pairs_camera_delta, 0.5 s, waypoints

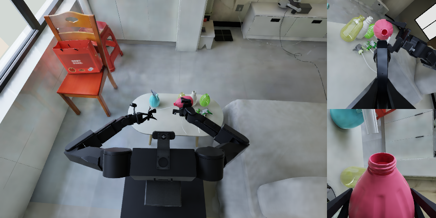R 130 -42 1238, -32 -56 76, 8 -82 -57, 80. L -102 45 1162, 91 -20 37, 40 12 -91, 11. Camera 1261, -1 -50 -86

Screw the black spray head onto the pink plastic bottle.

R: position x=+2 y=+0 z=-4 rotation rx=+0.4 ry=+0.2 rz=-0.3 grip=-18 | L: position x=+2 y=-10 z=+3 rotation rx=+1.0 ry=-0.9 rz=+0.1 grip=-11
